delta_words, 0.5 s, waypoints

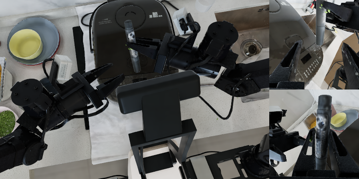R 1 455 226, -95 3 32, 28 58 77, 19. L -53 481 163, 79 10 61, 53 -61 -59, 59. Camera 789, 0 97 24, 100 0 0

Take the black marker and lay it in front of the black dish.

R left 2 down 1 tipaway 0 close 12 L right 10 away 6 tipright 1 close 8
